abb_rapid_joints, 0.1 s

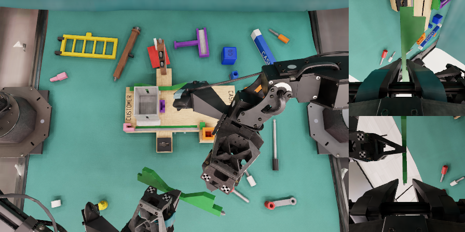R joints 2 -1 13 43 63 22, -149 -62 231, -61 28 -74, 59 -46 -67, 24. L joints -41 27 -11 49 82 143, -187 12 163, 60 -45 -67, 72 -6 69, 8. Camera -130 10 673, 22 0 -98, 0 -100 0
T_ROB_R: MoveAbsJ [2.1,-1.3,13.5,43.1,62.7,21.6], vmax, fine, tool0;
T_ROB_R: g_MoveTo 24.2;
T_ROB_L: MoveAbsJ [-41.2,26.6,-10.7,48.6,82.5,143.1], vmax, fine, tool0;
T_ROB_L: g_MoveTo 7.8;

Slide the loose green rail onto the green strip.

T_ROB_R: MoveAbsJ [2.3,-1.2,13.9,43.2,62.3,21.1], vmax, fine, tool0;
T_ROB_R: g_MoveTo 23.8;
T_ROB_L: g_MoveTo 0.0;
